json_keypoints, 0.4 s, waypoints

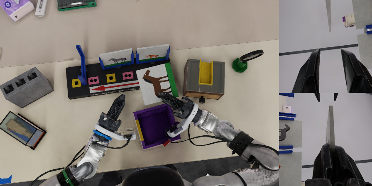R 283 -68 173, 54 81 23, -25 -10 96, 5. L 284 44 183, 81 -55 21, 32 11 -94, 28. Camera 70 17 958, 28 -3 -96, -11 -99 0
{"right": {"points": [218.1, -165.6, 145.9, 286.2, -67.2, 161.0, 280.0, -69.8, 185.0]}, "left": {"points": [187.2, 110.3, 157.7, 291.7, 46.8, 160.6, 276.5, 41.7, 205.5]}}

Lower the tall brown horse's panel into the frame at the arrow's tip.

{"right": {"points": [227.4, -141.2, 146.1, 291.0, -41.1, 166.8, 285.0, -43.3, 185.8]}, "left": {"points": [187.2, 110.2, 157.6, 292.0, 46.8, 159.8, 276.4, 41.5, 206.0]}}
